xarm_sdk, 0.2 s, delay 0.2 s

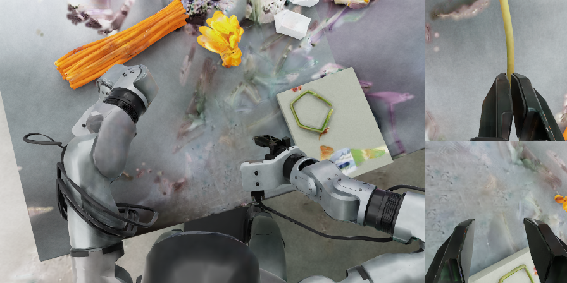R 240 -79 99, 34 49 -80, 88 14 46, 42. L 287 209 65, -22 26 -94, 62 78 7, 3. Camera 151 1 871, 13 1 -99, 4 -100 -1
right.set_servo_cartesian([239.6, -78.8, 99.0, 150.4, -22.8, 111.6])
right.set_gripper_position(441)
left.set_servo_cartesian([286.8, 208.6, 65.3, 175.7, -19.8, 142.8])
left.set_gripper_position(34)

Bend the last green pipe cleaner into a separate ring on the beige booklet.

right.set_servo_cartesian([238.5, -78.7, 100.1, 150.3, -22.7, 111.7])
right.set_gripper_position(457)
left.set_servo_cartesian([290.9, 195.0, 83.2, 175.5, -13.9, 161.6])
left.set_gripper_position(0)
